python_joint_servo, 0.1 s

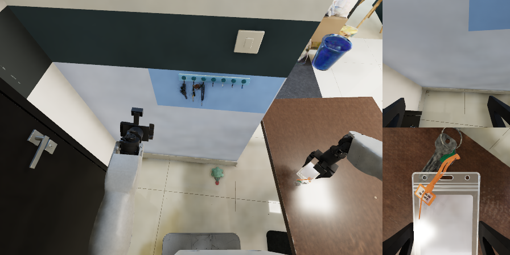R joints -25 -56 57 59 19 45 61, 424 -493 79, -25 32 -91, 79 61 -1, 67. L joints -6 10 -1 -96 -1 40 0, 595 292 214, 78 9 -62, -2 -98 -17, 89. Torso joints -100. Base. Camera 161 58 941, 50 0 -86, 0 -100 -1
right.servo_j([-0.436, -0.985, 0.996, 1.035, 0.331, 0.784, 1.056])
right.gripper.move(0.067)
left.servo_j([-0.102, 0.166, -0.013, -1.683, -0.010, 0.690, -0.008])
left.gripper.move(0.089)
torso.move(-0.100)
base.move(0.000, 0.000, 0.000)

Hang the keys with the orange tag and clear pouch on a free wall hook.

right.gripper.move(0.061)
base.move(0.007, 0.001, 0.011)
